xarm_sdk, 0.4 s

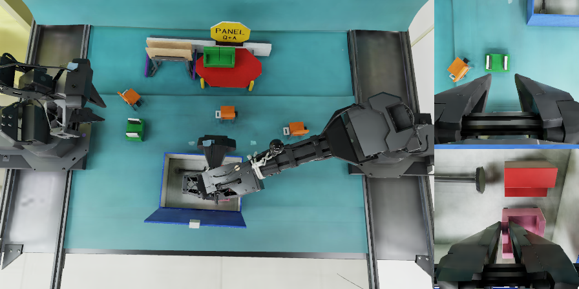R -141 11 48, 1 0 -100, -4 -100 0, 8. L 14 267 229, -1 -48 -88, -100 0 1, 27. Camera -205 1 869, 22 0 -97, 2 -100 0
right.set_servo_cartesian([-141.3, 10.5, 47.6, -179.8, -0.7, -2.6])
right.set_gripper_position(98)
left.set_servo_cartesian([13.6, 266.8, 228.7, 179.6, -28.8, -90.0])
left.set_gripper_position(338)

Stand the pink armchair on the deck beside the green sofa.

right.set_servo_cartesian([-140.2, 7.3, 101.9, -180.1, -0.8, -2.6])
right.set_gripper_position(0)
left.set_servo_cartesian([13.6, 266.8, 228.5, 179.5, -28.8, -89.9])
left.set_gripper_position(342)
